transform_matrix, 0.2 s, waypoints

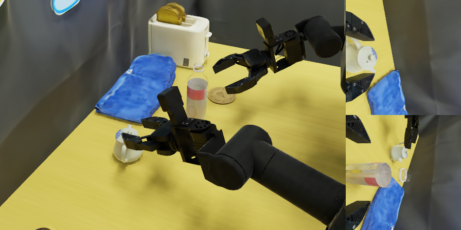R 341 -79 136, 76 54 -36, 58 -81 0, 106. L 476 185 114, 88 -29 -37, -31 -95 0, 68. Camera 134 762 711, 29 -72 -64, -93 -37 0
right matrix: 0.295 0.580 0.759 0.341 0.214 -0.814 0.539 -0.079 0.931 0.003 -0.365 0.136; gripper: 0.106
left matrix: 0.350 -0.308 0.885 0.476 -0.114 -0.951 -0.286 0.185 0.930 -0.001 -0.368 0.114; gripper: 0.068

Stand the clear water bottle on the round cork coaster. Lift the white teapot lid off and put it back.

right matrix: 0.296 0.581 0.758 0.368 0.206 -0.814 0.543 -0.060 0.933 -0.005 -0.360 0.128; gripper: 0.092
left matrix: 0.342 -0.308 0.888 0.491 -0.113 -0.951 -0.287 0.179 0.933 -0.003 -0.360 0.105; gripper: 0.050
